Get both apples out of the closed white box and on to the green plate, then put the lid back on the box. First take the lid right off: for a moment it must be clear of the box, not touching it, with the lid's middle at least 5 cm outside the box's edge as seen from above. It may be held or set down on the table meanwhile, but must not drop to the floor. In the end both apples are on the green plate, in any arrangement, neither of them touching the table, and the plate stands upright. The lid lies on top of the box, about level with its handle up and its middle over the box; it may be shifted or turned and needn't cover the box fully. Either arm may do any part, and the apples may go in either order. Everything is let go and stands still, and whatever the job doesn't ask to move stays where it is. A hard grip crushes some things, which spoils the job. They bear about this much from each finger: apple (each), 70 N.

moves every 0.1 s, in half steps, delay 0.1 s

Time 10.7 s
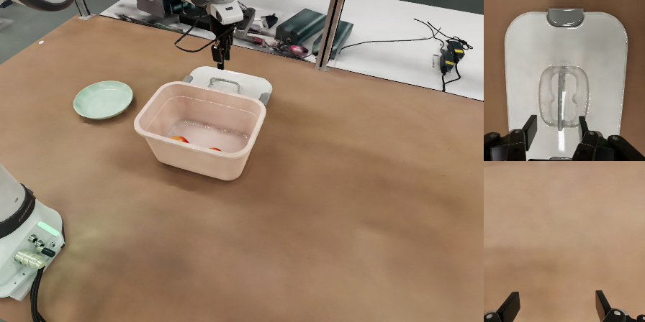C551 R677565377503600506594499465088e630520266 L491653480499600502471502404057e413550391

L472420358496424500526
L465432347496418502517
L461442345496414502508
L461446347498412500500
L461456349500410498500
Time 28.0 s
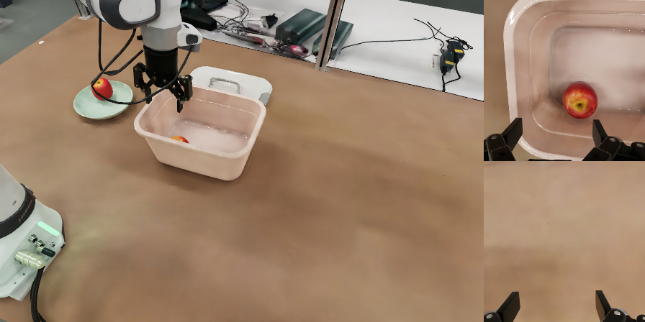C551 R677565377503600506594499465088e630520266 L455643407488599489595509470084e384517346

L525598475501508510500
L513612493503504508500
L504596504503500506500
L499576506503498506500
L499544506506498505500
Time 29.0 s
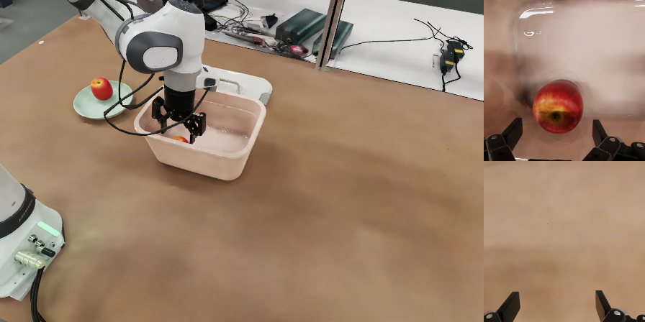C551 R677565377503600506594499465088e630520266 L460663400483598489592511464084e395520356

L497498506
hold
hold
hold
hold
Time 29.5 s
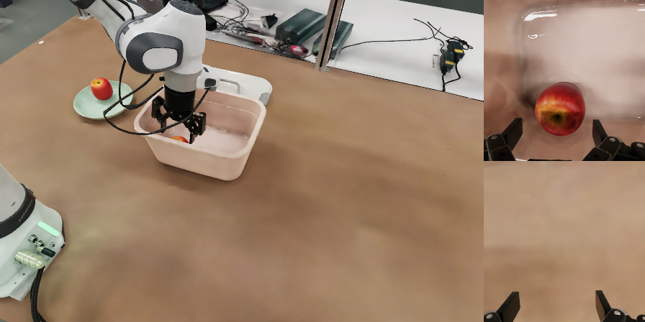C551 R677565377503600506594499465088e630520266 L460663401482598490593513465084e396520356

hold
L496520498
L493540493
L489566491
L485584488
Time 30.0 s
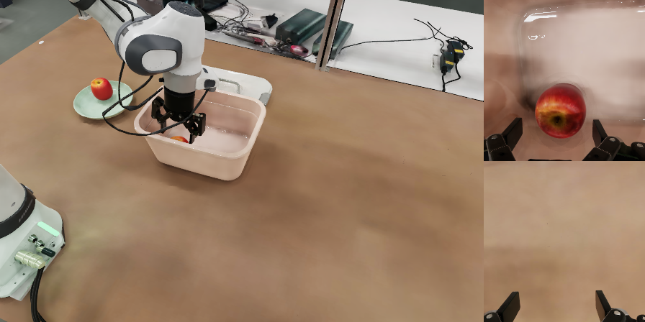C551 R677565377503600506594499465088e630520266 L460665401483598491593513465084e396521356

L485584488
L489576491
L493560493
L494544495
L496532496
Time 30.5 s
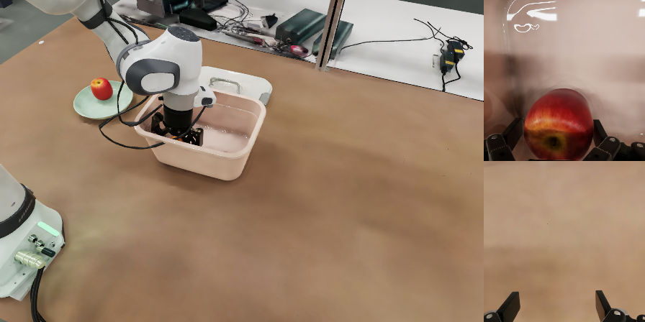C551 R677565377503600506594499465088e630520266 L457677400483598491593513464084e401524361

L498524498
L498516498
L498512498
L498510498
L498510496
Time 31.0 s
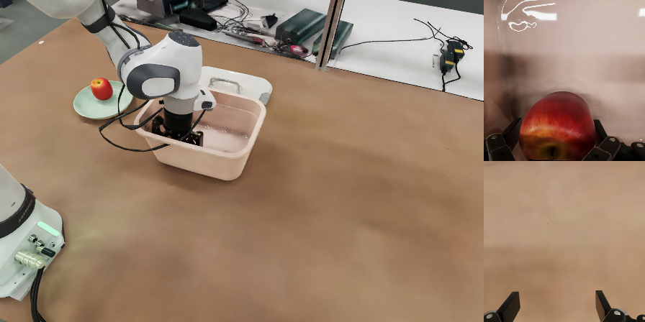C551 R677565377503600506594499465088e630520266 L457679400483598491593513464084e402525363

L498512496500500502460
L498512496500500502460
L498510498500500502460
L498508498498500502460
L498508498498500500460
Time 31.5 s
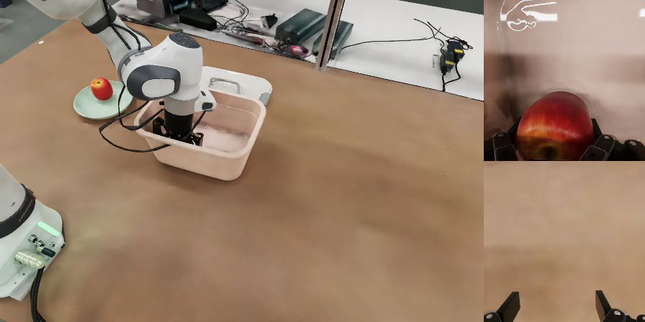C551 R677565377503600506594499465088e630520266 L457679400482598491592514465076e403525363

L498508498498500500460
L500486498
L502466500
L506436503
L509406505
L511370509
L513342510
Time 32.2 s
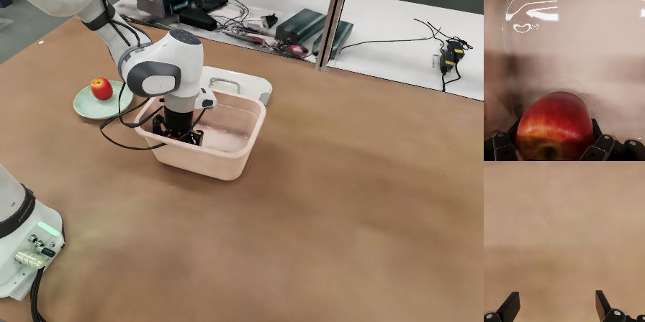C551 R677565377503600506594499465088e630520266 L457676401482598491593514465076e401524361

L511320511
L509308511
L490316519496498498490
L473330527496494498490
L439364541496488498490
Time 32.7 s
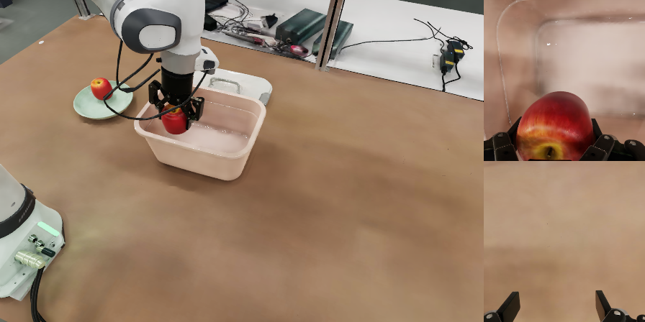C551 R677565377503600506594499465088e630520266 L458647406481598493593516468076e389518351

L413392555494482495490
L384428565494476495490
L363452571494472495490
L351476572494468495490
L347490569496468496490
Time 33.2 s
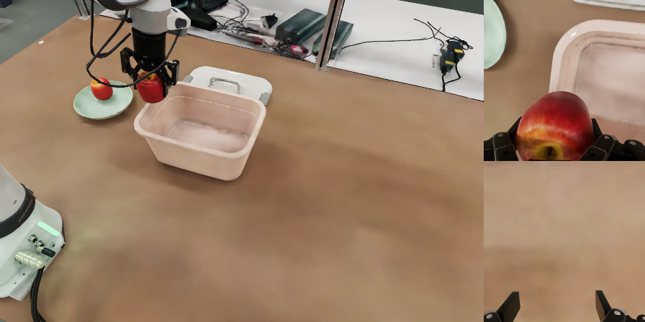C551 R677565377503600506594499465088e630520266 L441637420483598490597515482076e381516347

L349506567496468496490
L355518570500468496490
L363534573500468496490
L369550574500468498490
L381562573500472498490
